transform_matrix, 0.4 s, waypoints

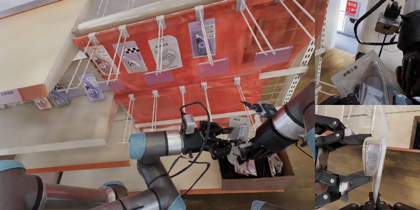R 202 -105 887, -11 50 -86, 11 -85 -51, 3. L 268 -95 910, 14 -94 -31, -95 -21 24, 47. Camera -1 -4 1478, 59 21 -78, 1 -97 -26
right matrix: 0.987 0.114 -0.110 0.202 0.154 -0.851 0.502 -0.105 -0.036 -0.513 -0.858 0.887; gripper: 0.003
left matrix: 0.289 -0.948 0.136 0.268 -0.258 -0.214 -0.942 -0.095 0.922 0.237 -0.306 0.910; gripper: 0.047

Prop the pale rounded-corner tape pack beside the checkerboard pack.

right matrix: 0.987 0.114 -0.110 0.202 0.155 -0.852 0.500 -0.105 -0.037 -0.511 -0.859 0.887
left matrix: 0.290 -0.947 0.135 0.269 -0.258 -0.213 -0.942 -0.095 0.922 0.238 -0.306 0.910; gripper: 0.026
